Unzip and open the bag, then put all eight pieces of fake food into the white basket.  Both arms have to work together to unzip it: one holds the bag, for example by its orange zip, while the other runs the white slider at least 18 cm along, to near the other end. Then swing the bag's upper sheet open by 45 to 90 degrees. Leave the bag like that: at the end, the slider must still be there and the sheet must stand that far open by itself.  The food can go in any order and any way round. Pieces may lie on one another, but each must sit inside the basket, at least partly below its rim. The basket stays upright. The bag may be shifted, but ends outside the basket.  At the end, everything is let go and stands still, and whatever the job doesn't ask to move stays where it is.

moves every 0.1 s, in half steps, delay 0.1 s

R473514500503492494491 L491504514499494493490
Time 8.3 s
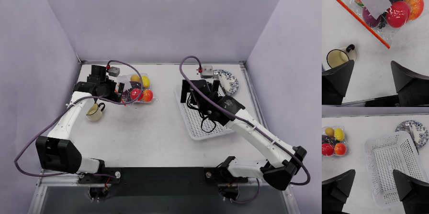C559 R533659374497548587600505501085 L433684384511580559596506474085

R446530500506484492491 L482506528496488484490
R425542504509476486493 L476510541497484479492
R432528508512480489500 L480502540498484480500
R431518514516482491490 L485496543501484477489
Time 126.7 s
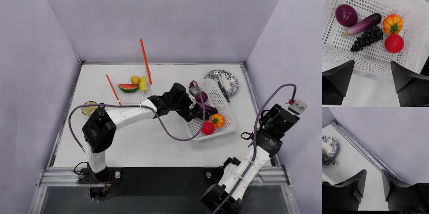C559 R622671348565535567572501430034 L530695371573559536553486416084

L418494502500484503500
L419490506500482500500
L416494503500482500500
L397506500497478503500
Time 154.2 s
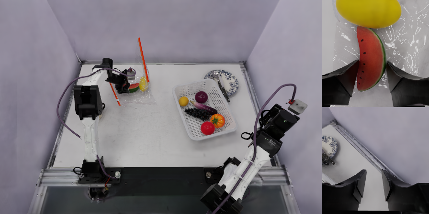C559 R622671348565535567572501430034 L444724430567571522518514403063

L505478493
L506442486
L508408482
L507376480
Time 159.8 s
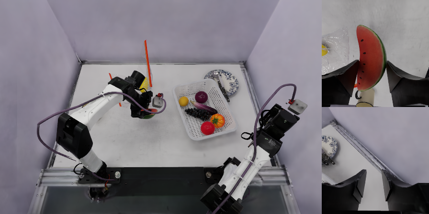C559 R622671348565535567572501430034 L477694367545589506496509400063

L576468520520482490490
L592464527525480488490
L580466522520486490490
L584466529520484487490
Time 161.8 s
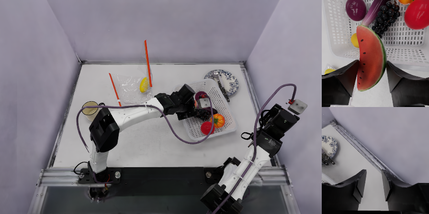C559 R622671348565535567572501430034 L530698374554572543524536410063

L584488526517480463490
L589504529517480460490
L570504526514482468490
L560516518511486474490
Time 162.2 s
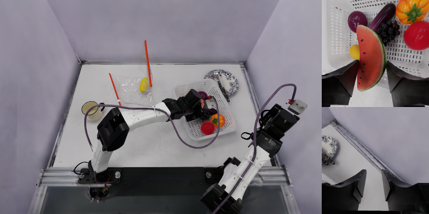C559 R622671348565535567572501430034 L538701377557566549532537413063

L550514516511490476490
L546512520511490476490
L542518519511490479490
L539512516509492481490
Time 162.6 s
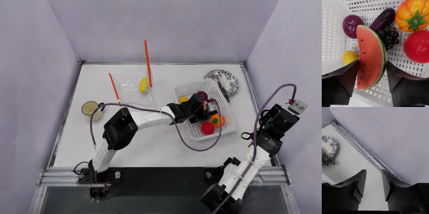C559 R622671348565535567572501430034 L543709379559562552536538415063

L534500510508494482490
L525506504505494487490
L521512502502494490490
L520518501500496492490
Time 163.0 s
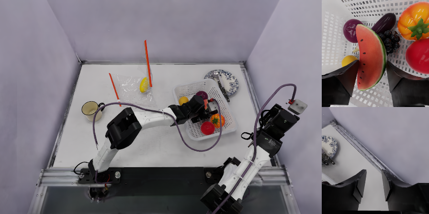C559 R622671348565535567572501430034 L545709381561558555539538416063

L518522499500496494490
L516526496
L513530496
L513532496
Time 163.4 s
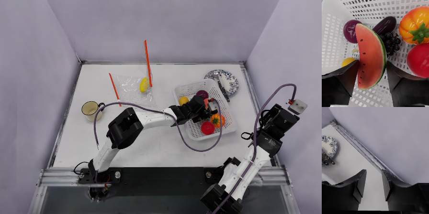C559 R622671348565535567572501430034 L547710382562555556541539417063

L510530493497498497516
L509528492496498498516
L506524492496498498515
L507510493
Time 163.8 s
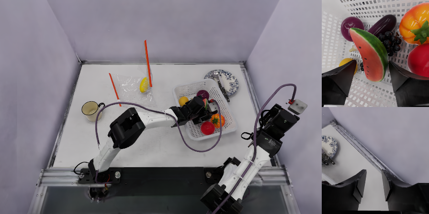C559 R622671348565535567572501430034 L547715382560557556540539417077

L510494493500498494500
L512486495500498492500
L512486495502498493500
L512486495502498493500
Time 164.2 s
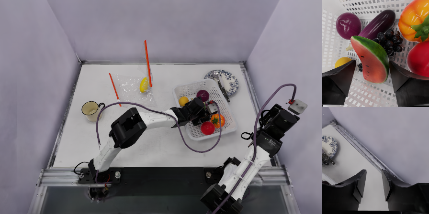C559 R622671348565535567572501430034 L546716382560558555540538417077

L511488498502500493500
L507488502
L503490506
L500492506
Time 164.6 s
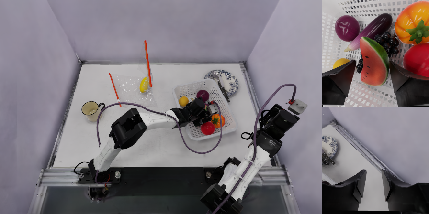C559 R622671348565535567572501430034 L548715381562556555541537417077

L500494503
L499494501
L499496501
L499496501
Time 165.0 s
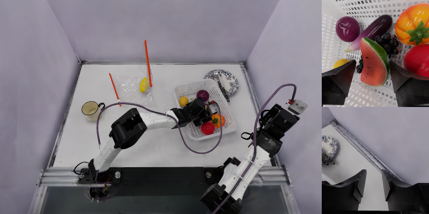C559 R622671348565535567572501430034 L548715381562555556541537417077

L500494500
L500494500
L500494500
L500494500
L500494500
L500496500
L500494500
L492462491
L484430485
L459394476499498499500
L438368470499496496500
L418388469495494494500
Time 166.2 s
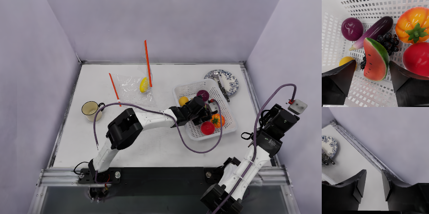C559 R622671348565535567572501430034 L546707379562555556542537417077

L408428473490492493500
L403474477485490495500
L425510490484490501500
L425518495486490499500
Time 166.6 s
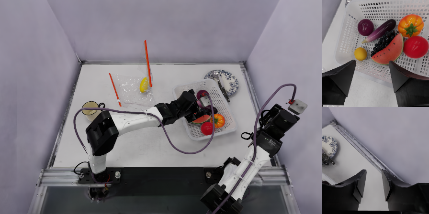C559 R622671348565535567572501430034 L532691375563552557547533418077

L424512491489492494500
L409510486489490491500
L434490496495492488500
L442480502498490483500
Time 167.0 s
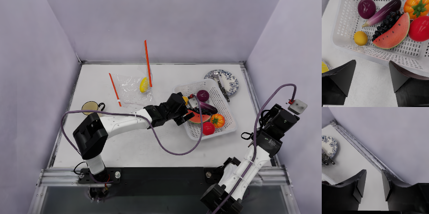C559 R622671348565535567572501430034 L518694372560556557550529419077

L441488500498492483500
L418508494496490484500
L438504497498492489500
L441498500501492486500
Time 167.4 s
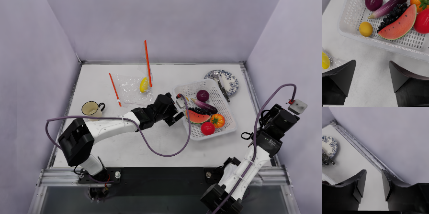C559 R622671348565535567572501430034 L507694371560553559556525421077

L443496500502492487500
L422510498500490489500
L439506502499492490500
L442502505502492490500
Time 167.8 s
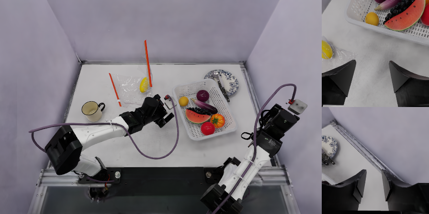C559 R622671348565535567572501430034 L497694370560550562559524423077

L439506507500494492500
L422518506500494494500
L439512507499496496500
L443506514499498499500
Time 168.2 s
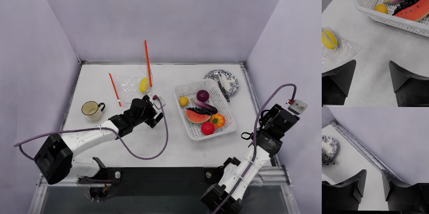C559 R622671348565535567572501430034 L484695370558548566565521427077

L444508522497502503500
L422516528495500507500
L437522517494502508500
L444524519490506512500
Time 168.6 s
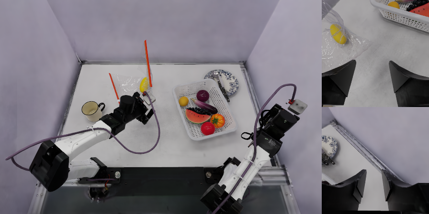C559 R622671348565535567572501430034 L474693376556546569569521430077

L448526526484510515500
L437526541481510518500
L452518539484506515500
L464520541482510513505
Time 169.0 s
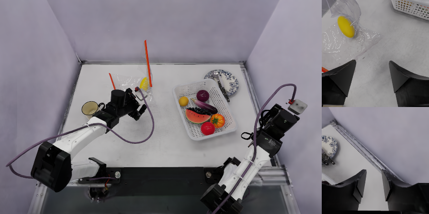C559 R622671348565535567572501430034 L464694382553552568569521430077

L470526544481510512500
L462526562478508512500
L465526551483504511500
L477532551484502504500
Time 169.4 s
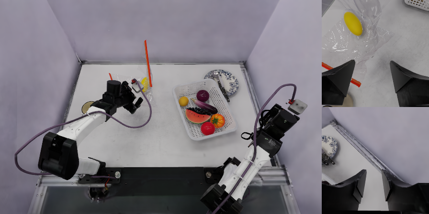C559 R622671348565535567572501430034 L459695390551557564567520429081

L485538555487500498500
L481542574488496492500
L483534562492494494500
L496532566499492484500
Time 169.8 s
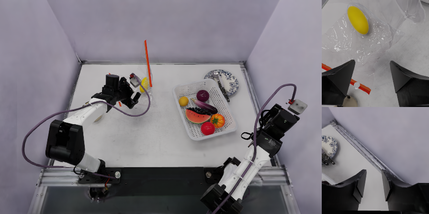C559 R622671348565535567572501430034 L456700398549561562569516430081

L507528572505488476500
L509530581507484472500
L510544588507480466500
L516540586510480464500
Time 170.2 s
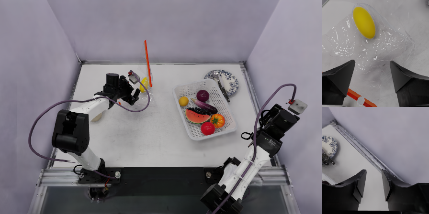C559 R622671348565535567572501430034 L455706407549557566576510435081

L518532579513482464500
L518532565511486468500
L515528552508488473500
L514528542507492478500
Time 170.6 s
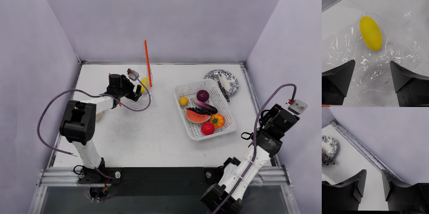C559 R622671348565535567572501430034 L458710417551546573581503442081

L513530535504494483500
L510530529503496486500
L509528524500496489500
L509524524502496490500
